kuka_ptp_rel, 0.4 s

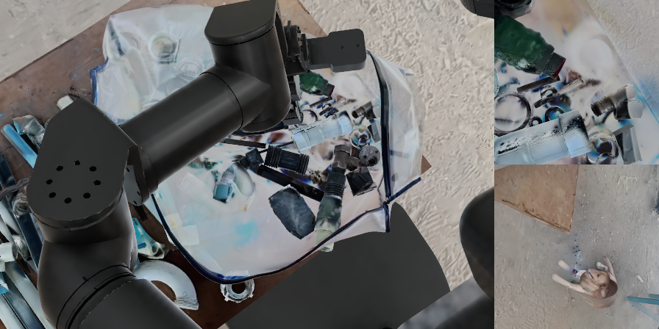R joints 23 -11 -31 -155 1 72 47, 366 -326 241, 78 24 -58, 28 -96 -2, 105. L joints -77 18 -106 -93 21 40 -48, 375 -44 54, -12 -22 -97, -88 47 0, 45. Camera 164 182 970, 17 -11 -98, -54 -84 0

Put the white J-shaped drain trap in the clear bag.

L: PTP_REL {A1 -1.68, A2 4.37, A3 3.32, A4 -9.28, A5 4.11, A6 9.44, A7 2.15}
L: GRIP(46.2)
